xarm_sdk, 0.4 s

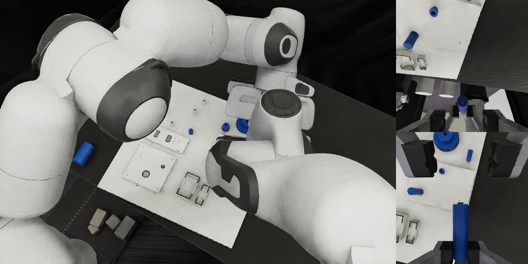R 405 -29 156, -3 -1 -100, 34 -94 0, 13. L 474 -5 176, -74 -27 -61, 34 -94 0, 35. Camera 37 -89 1035, 38 23 -89, 52 -86 0
right.set_servo_cartesian([404.6, -28.6, 156.2, -180.0, 2.0, 20.0])
right.set_gripper_position(142)
left.set_servo_cartesian([473.9, -4.7, 176.3, -180.0, 52.1, 19.9])
left.set_gripper_position(380)

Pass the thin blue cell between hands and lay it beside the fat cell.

right.set_servo_cartesian([404.4, -28.4, 156.1, -180.0, 2.0, 20.0])
right.set_gripper_position(0)
left.set_servo_cartesian([447.6, -14.1, 160.7, -180.9, 51.4, 19.5])
left.set_gripper_position(395)
